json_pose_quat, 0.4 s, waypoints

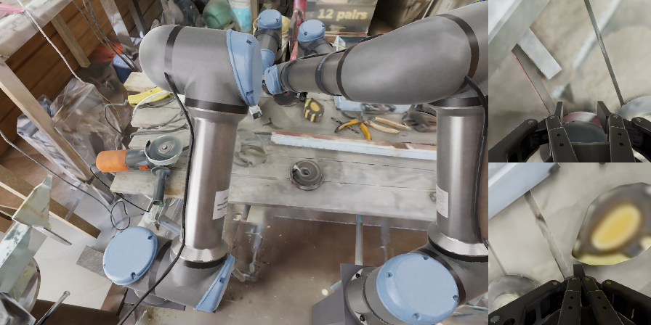R 684 -96 21, 14 -5 -99, -90 42 -15, 0. L 743 25 20, 15 -5 -99, 89 -42 15, 47. Camera -111 -4 765, 54 11 -83, 12 -99 -6
{"right": {"position": [0.684, -0.096, 0.021], "rotation": [0.045, -0.537, 0.840, -0.060], "gripper": 0.000}, "left": {"position": [0.743, 0.025, 0.020], "rotation": [0.060, 0.842, 0.535, 0.048], "gripper": 0.047}}

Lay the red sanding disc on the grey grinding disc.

{"right": {"position": [0.684, -0.098, 0.016], "rotation": [0.045, -0.537, 0.840, -0.059]}, "left": {"position": [0.745, 0.027, 0.016], "gripper": 0.046}}
